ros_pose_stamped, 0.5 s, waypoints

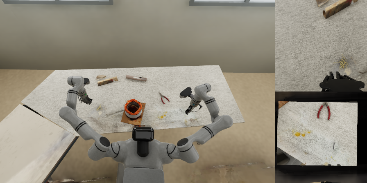R 329 -358 98, 0 0 -100, 61 -79 0, 22. L 390 432 107, 5 4 -100, -15 -99 -4, 13. Camera -189 27 1196, 54 1 -84, 2 -100 0
right_pose: {position: {x: 0.3294, y: -0.3582, z: 0.0979}, orientation: {x: -0.946, y: -0.325, z: 0.001, w: 0.001}}
right_gripper: {position: 0.0221}
left_pose: {position: {x: 0.3897, y: 0.4324, z: 0.1066}, orientation: {x: -0.997, y: 0.074, z: -0.026, w: 0.020}}
left_gripper: {position: 0.0126}

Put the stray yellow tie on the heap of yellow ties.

right_pose: {position: {x: 0.3336, y: -0.3847, z: 0.0708}, orientation: {x: -0.834, y: -0.552, z: 0.000, w: 0.000}}
right_gripper: {position: 0.0209}
left_pose: {position: {x: 0.3702, y: 0.5018, z: 0.1325}, orientation: {x: -0.996, y: 0.047, z: -0.056, w: 0.046}}
left_gripper: {position: 0.0134}
